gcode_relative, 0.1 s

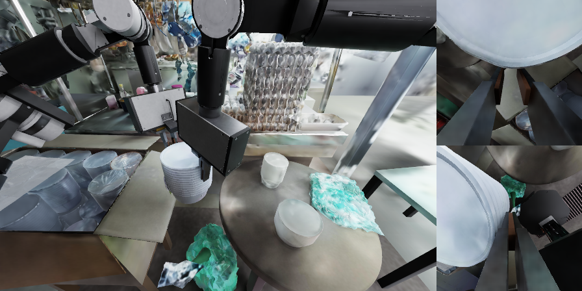R 381 29 196, 11 11 -99, -71 -69 -15, 0. L 490 134 195, -11 -11 -99, -70 71 0, 17. Base. Camera 128 -2 450, 83 0 -55, 0 -100 0

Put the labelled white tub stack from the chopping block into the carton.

T1 G91 G1 X-0.5 Y0.6 Z0.4
T2 G91 G1 X-0.4 Y0.4 Z0.5 A0.0 B0.0 C-0.2 S15.6
